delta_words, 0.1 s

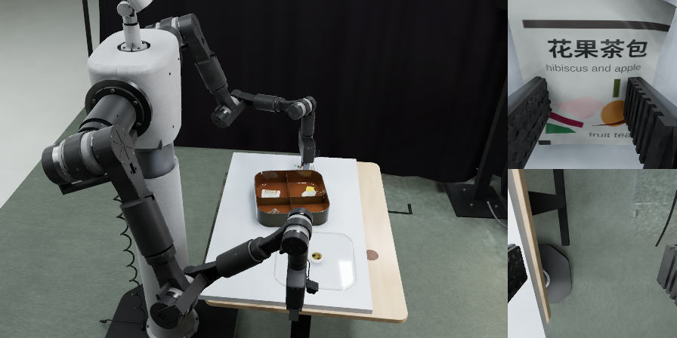R 105 1021 882, 0 100 1, -12 1 -99, 80. L 205 1145 1683, 0 100 0, 6 0 -100, 42. Camera 1159, 0 56 83, 100 0 0

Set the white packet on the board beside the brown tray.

R right 0 L right 2 up 1 away 1 tipaway 0 close 5
